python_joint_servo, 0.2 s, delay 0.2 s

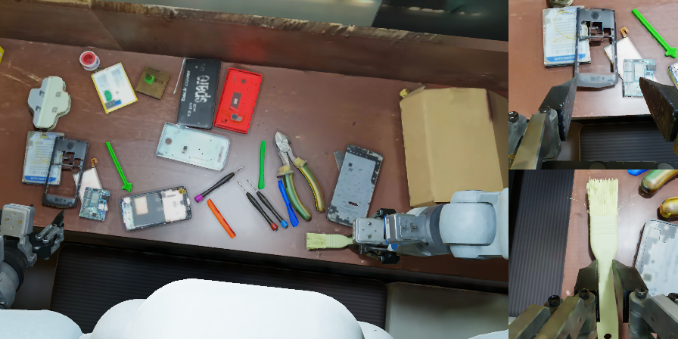R joints -141 -41 44 116 42 -1 -5, 223 -165 21, -4 46 -89, 100 9 0, 13. L joints 39 17 73 -134 -71 -22 -30, 213 363 104, 62 -4 -79, -6 -100 0, 54. Camera 96 -2 1265, 19 2 -98, 10 -100 0
right.servo_j([-2.466, -0.713, 0.771, 2.032, 0.733, -0.013, -0.085])
right.gripper.move(0.013)
left.servo_j([0.688, 0.290, 1.276, -2.338, -1.234, -0.385, -0.517])
left.gripper.move(0.054)

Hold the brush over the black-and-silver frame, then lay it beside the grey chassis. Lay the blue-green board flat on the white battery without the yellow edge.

right.servo_j([-2.497, -0.723, 0.783, 2.013, 0.730, -0.004, -0.074])
right.gripper.move(0.000)
left.gripper.move(0.053)
